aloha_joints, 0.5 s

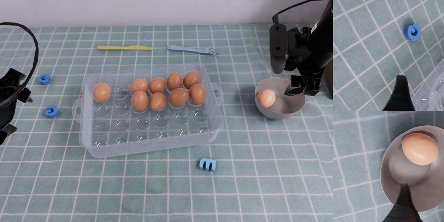R joints 9 112 -100 5 65 -74, 455 -211 121, 24 7 -97, 96 -15 22, 56. L joints 0 76 -59 11 40 -67, 357 337 143, 56 9 -82, 75 -47 47, 55. Camera 48 48 543, 61 1 -79, 0 -100 -2
[-0.005, 1.323, -1.024, 0.185, 0.693, -1.165, 0.55, 0.159, 1.959, -1.746, 0.080, 1.127, -1.296, 0.57]

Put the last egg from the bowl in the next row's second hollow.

[-0.005, 1.323, -1.024, 0.185, 0.693, -1.165, 0.55, 0.173, 2.171, -1.863, 0.118, 1.114, -1.325, 0.59]
